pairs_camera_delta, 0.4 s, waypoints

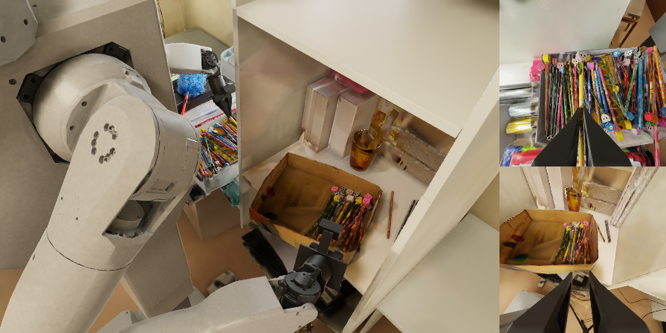R 185 192 791, 47 -19 86, 86 31 -40, 26. L -79 -197 1316, 35 91 23, -84 41 -36, 6. Camera 1053, 0 -68 -73

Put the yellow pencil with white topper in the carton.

R: position x=+0 y=+0 z=+0 rotation rx=+0.0 ry=+0.0 rz=+0.0 grip=+2 | L: position x=-70 y=+62 z=-110 rotation rx=-8.4 ry=-20.7 rz=-11.2 grip=-6
